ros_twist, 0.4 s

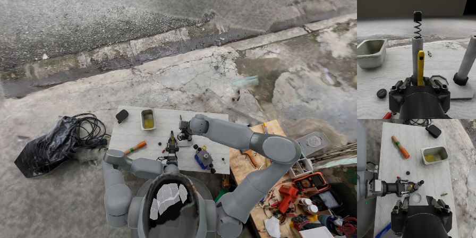R 424 -3 475, 14 30 -94, 99 -1 14, 46. L 453 54 254, 88 8 -48, 10 -100 0, 34. Camera 61 -6 1553, 39 2 -92, 8 -100 1

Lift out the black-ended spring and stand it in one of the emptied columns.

right_twist: {linear: {x: 0.029, y: 0.064, z: -0.030}, angular: {x: -0.18, y: 0.18, z: 0.23}}
right_gripper: {position: 0.039}
left_twist: {linear: {x: 0.000, y: 0.000, z: 0.000}, angular: {x: 0.00, y: 0.00, z: 0.00}}
left_gripper: {position: 0.000}
